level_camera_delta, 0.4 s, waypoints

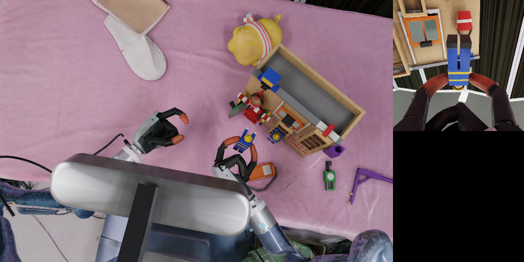R 115 847 131, 46 -5 88, -88 -8 46, 28, tips 28 103 115, 23 126 139, 4 69 73, -14 77 67, -32 79 67. L -34 889 171, 90 -42 -9, 23 30 93, 34, tips -17 93 120, -3 122 149, 7 71 81, 25 77 72, 45 80 77. Camera 1111, 0 98 18, 100 0 0

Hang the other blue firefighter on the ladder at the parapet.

R615507456505525487472t500500500l500500500 L500500500500500500507t500500500i500500500r500500500
